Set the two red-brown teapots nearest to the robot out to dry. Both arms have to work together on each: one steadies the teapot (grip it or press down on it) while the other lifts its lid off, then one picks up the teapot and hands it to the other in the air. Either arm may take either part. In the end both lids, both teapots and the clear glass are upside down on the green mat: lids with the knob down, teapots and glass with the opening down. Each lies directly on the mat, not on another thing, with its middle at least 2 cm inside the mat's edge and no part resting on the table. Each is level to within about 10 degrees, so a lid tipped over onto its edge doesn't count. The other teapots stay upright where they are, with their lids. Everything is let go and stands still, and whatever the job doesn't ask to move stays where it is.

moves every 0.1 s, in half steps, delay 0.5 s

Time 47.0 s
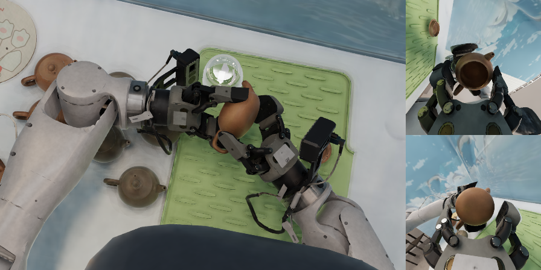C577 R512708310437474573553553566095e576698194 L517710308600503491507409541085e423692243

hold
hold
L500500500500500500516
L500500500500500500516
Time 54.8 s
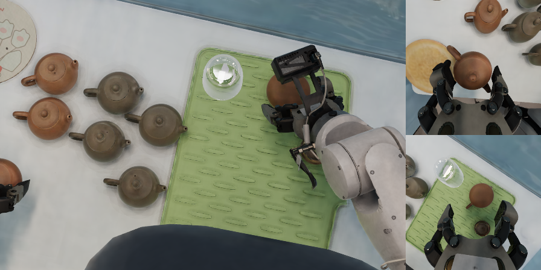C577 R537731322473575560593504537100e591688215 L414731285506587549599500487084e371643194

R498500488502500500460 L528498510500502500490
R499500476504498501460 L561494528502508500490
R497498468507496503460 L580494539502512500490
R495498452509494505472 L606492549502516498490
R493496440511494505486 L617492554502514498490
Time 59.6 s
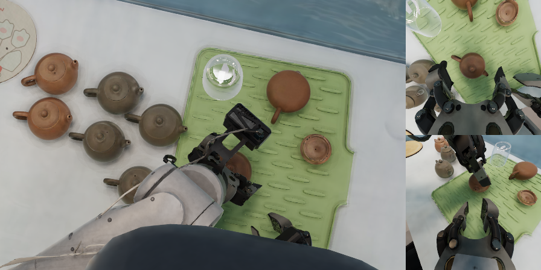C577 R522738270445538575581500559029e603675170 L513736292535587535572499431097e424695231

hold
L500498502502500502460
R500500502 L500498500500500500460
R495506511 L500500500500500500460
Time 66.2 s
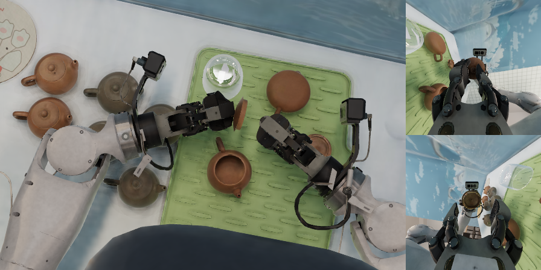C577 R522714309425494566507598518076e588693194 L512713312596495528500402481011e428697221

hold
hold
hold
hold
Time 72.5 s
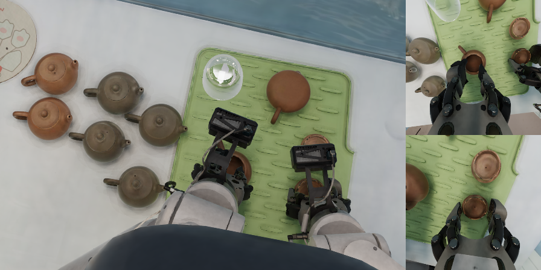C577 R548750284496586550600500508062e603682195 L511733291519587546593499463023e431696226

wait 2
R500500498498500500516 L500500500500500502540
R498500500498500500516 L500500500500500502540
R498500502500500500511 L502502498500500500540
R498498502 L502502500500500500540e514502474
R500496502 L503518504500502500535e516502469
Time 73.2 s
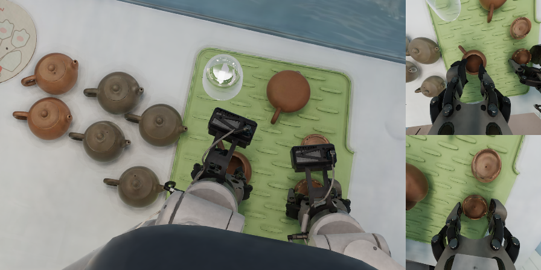C577 R548750283496586550600500507062e603682195 L511734291519587546593499464023e431697226

R500492502e493506491 L502536502498500498521
R503476506504498501500e498502484 L499556504498500500507
R501464508507498507500 L501562508
R509448519514494516500 L501556504
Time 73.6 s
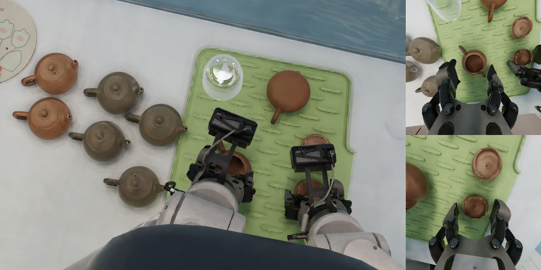C577 R547750283496587549600500507076e603682195 L511734291518586547593501463078e432697224

R516436530523492521500 L500542502498502500500
R527440534525492523500 L500526500
R527450533525492523500 L498514500
R526466525518496516500 L500506500
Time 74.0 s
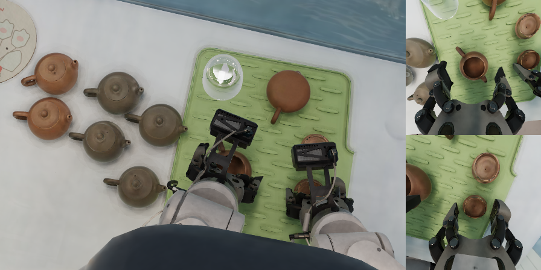C577 R547746284494586551600502509076e604681192 L512743293519586547593500463099e433697221

R520482513511498508500
R509494507505498505500 Le505500491
R506502501 Le505500491
R504502499
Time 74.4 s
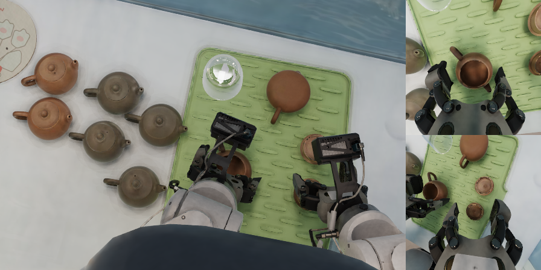C577 R549733291475572565597518518076e608676187 L512749293519587546593500462099e434697221

hold
hold
hold
hold
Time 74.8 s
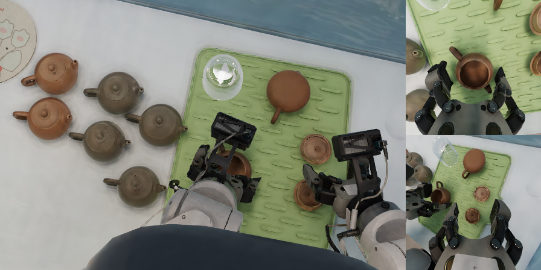C577 R551731293471568568596521520076e610673184 L512749293519587546592500462099e434697220

R500500502500502500530 L500500500500500500460
R500500502500502500530 L500500500500500500460
R500500500500500500520 L498500500500500500460
L498500500500500500460
L498488500500500500460
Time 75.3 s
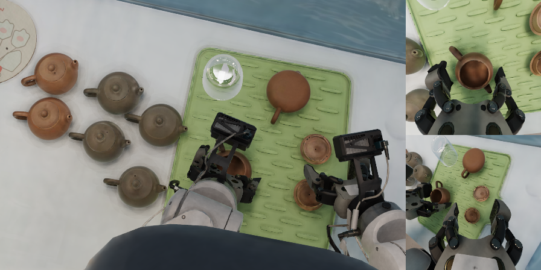C577 R552731293471568568596521520076e610673184 L512749293519587546592500462099e434697220

L498478500500500500460
R496496501505498503500 L501456504497498494490
R490490503509496507500 L503440506493498491490
R484484504516494516500 L504432516483494478490
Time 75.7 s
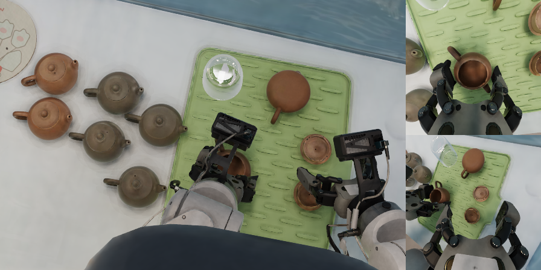C577 R552731293471568568596521520106e610673184 L512749293519587546592499462084e434697220

R479476505522492523500 L507436519473492469490
R476472503526490529500 L506446525466488462490
R473466506531488532500 L508454527462488459490
R471466506533488534500 L504458530460486457490
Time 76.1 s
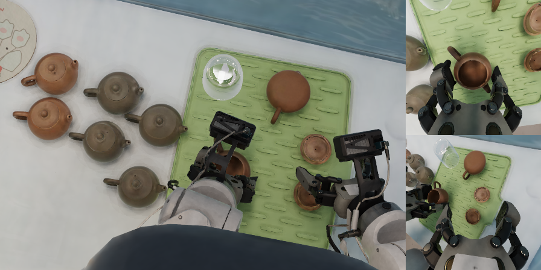C577 R550730294468564570595523522106e610673183 L512743292521588542593496463084e435697220

R469466507533490534500 L502460530460486457490
R467466507533490536500 L504462528460486457490e501496538
R465466507533488536500 L504462526460488459490e492496544
R465464511535488535500 L500464528460488461490
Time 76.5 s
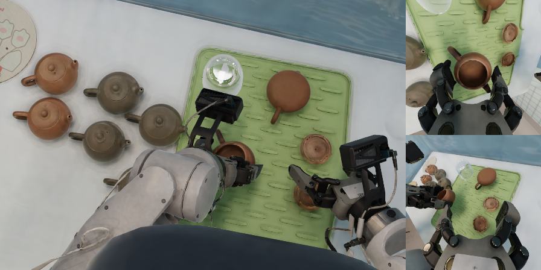C577 R544722295451540577586536536106e609673180 L514733295542588521589464473084e437697224

R466462515535488533500 L500464528458488460490
R468470517526490529500 L506462525457488456490e493494535
R470476516522492523500e450542531 L504464526458488458490
R472486516514496514500e459532526 L500466526458488460490
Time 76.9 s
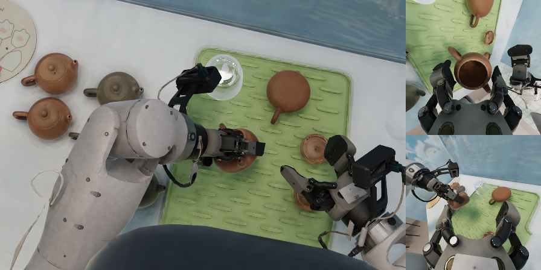C577 R537713296437506578571544554106e604679180 L515725298566575501575434496084e439696229

R476494518507500509500 L503462524458488458490
R480496515505500503500 L503466522462490463490
R482500513 L505470520467492468490
R487500508 L504476514477494477490
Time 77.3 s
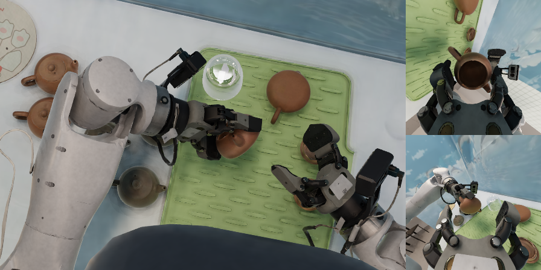C577 R531706298433477570557545569106e596687185 L516719303586549487551418525084e439695235

R491502505 L503484510484496484490
R494502503 L503490506493498491490e485498506
R496502503e505496509 L502492502e483500507
Re507496509
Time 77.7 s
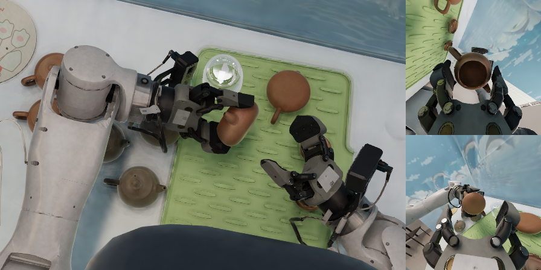C577 R527706301434472570555544571106e591691188 L517712307597520485525418551084e439694239

hold
L500496502
L498496502
hold
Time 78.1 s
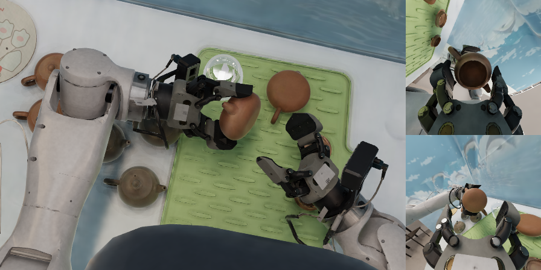C577 R526706301434471570555544571106e591691189 L517710308598512486519420557084e439694240

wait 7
R493500505
R485502510
R468504519
R457508526
R450506529
R448506532
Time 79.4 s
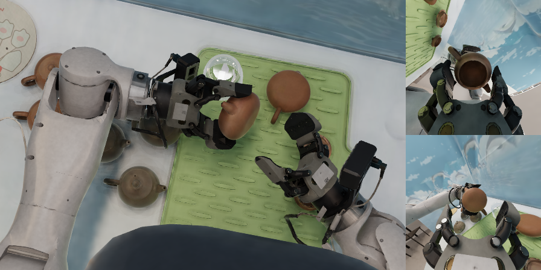C577 R525706302434472570556544571106e591691190 L517710308598512485519420557084e438694240

R457504524
R468502519
R481502511
R489502506
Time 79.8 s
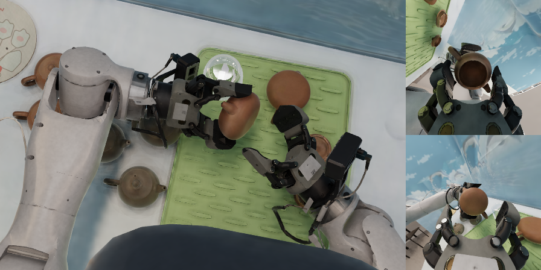C577 R519708306434472570556544570106e587693194 L517710308598512485519420557084e438694240

R494502503
R496500501
hold
hold
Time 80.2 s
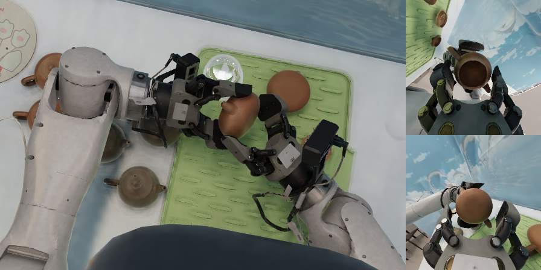C577 R513708310434472570555544571106e582696198 L517710308598512485519420557084e438694240

hold
hold
hold
hold
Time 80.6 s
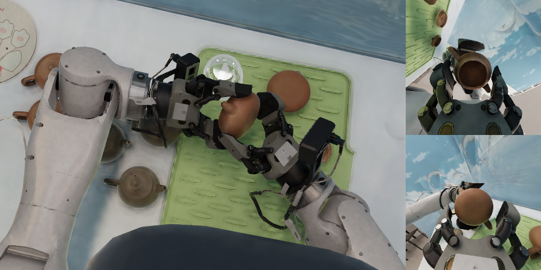C577 R512709311434472570555544571106e581696199 L517710308598512485519420557084e438694240

hold
hold
R500500500500500500460
R500500500500500500460
R500500500500500500460
R500500502500500500460
R500500502500500500460
R500500500500500500460
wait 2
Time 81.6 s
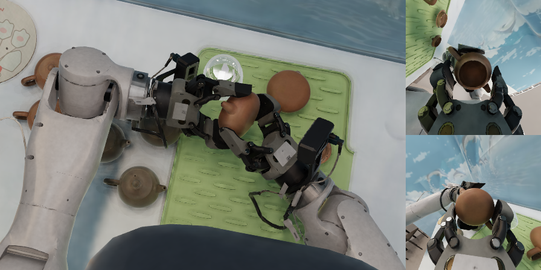C577 R512709311434472569555544571085e581696199 L517710308598513486519420557084e438694240

L502500498500500500517
L500500498500500500517
L500500500500500500515
Le469498509
R502500500 L489506508e458496516
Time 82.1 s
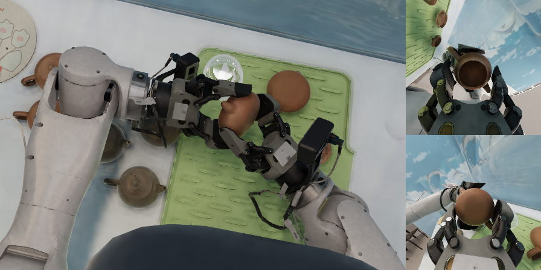C577 R512709311434472569555544571085e581696199 L517710308598513486519420557084e438694240

R504500497 L473516512
R509504495493502497490 L457514524
R513508490489504492490 L444510530
R514516486481506480490 L432502530e441484525
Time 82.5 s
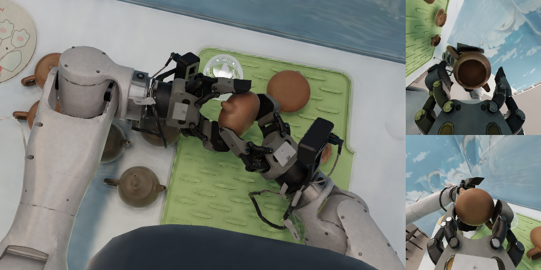C577 R512709311434472569555544571085e581696199 L517708308598511486517419557099e436694241

R514526484472510472490 L428494522e430482518
R512530482465512465490 L427494511
R505532481462512461490 L430486506
R503530481462514461490 L438484505
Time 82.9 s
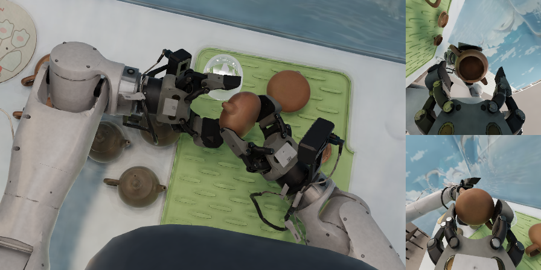C577 R513710310434477571558545568085e583695196 L510710311598512484519420557099e429692244

R502530484462514463490 L444486504e444482502
R497530482462512463490 L460492504e446480504
R498528486462512461490 L472504500
R497524490462512461490 L488504500
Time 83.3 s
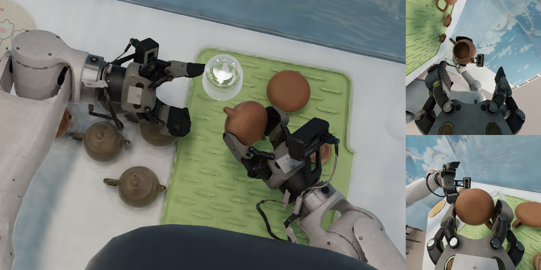C577 R515719308440513579575543550085e589692190 L496707314598512485518420557099e418689247

R495524493462512463490e466514574 L494504501
R493524495464512463490e459512583 L498504500e475484508
R492528497467512464490 L498504500e467480509
R490536503474510471490 L496510501
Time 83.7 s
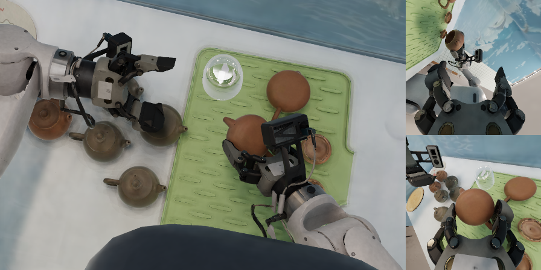C577 R518728304459553574591530529085e589692193 L488704314598512485518420557099e410686247

R493542509481508479490 L498506502
R495546509488504488490 L498504502
R495546511495500495490e465512499 L498504502e481486507
R499536508e470514486 L499504504e475482510
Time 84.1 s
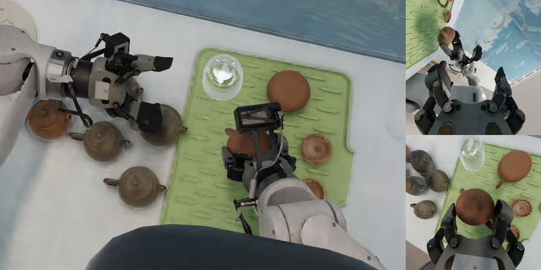C577 R519736300485580558599509513085e583694206 L488704314598511485518420557099e407685248

R498528500 L496506503
R498516500 L498506502
R500510500 L496506503
L497504505e489490506
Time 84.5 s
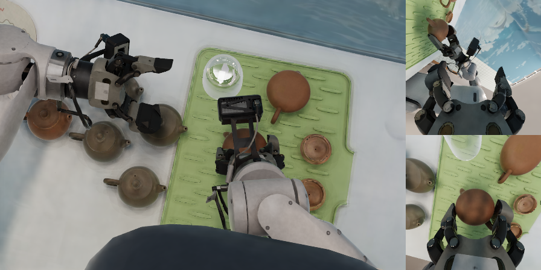C577 R518745302495586551599500510085e577694215 L488704314598511485517420557099e405683249

L497504505e489490506
L496506503
L498506502
L499504504
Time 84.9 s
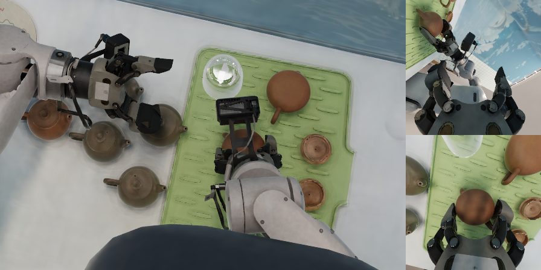C577 R518749302495587550600500510085e574696213 L488704314598512485519420557099e402681250

L499504504
L498504502
L498504502
L499504504
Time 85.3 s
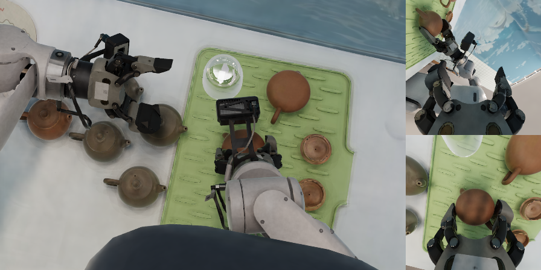C577 R518749302495587550600500510085e574696213 L488704314598512485519420557099e401680250

L499504504
L498504502
L498504502
L498504502
R500498500500500500516 L498504502
R500498500500500500516 L498504502
R500498500500500500514 L498504502
L498502502
R500484500
R502472500e496502499
R516450502506500499500e508500489
R523436495510502503500
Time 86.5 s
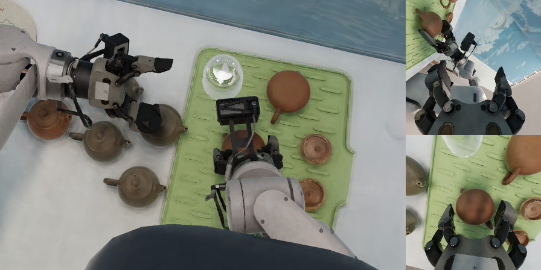C577 R518749302495587550600500510100e574696213 L488704314598512485519420557099e401680250

R547424489521500503500
R565418487527500502500
R572430484526500500500
R566438482526500500500
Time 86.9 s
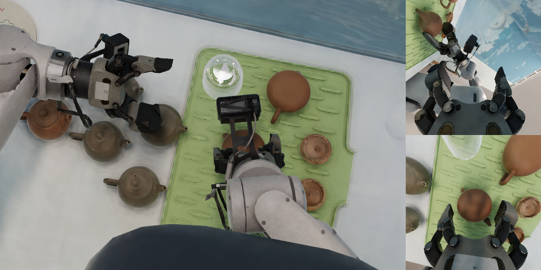C577 R519743302495586551600500510100e576695211 L488704314598512485519420557099e401680250

R550460485518500499500e532488441
R533476487510500501500e514494458
R515492494
R506498497
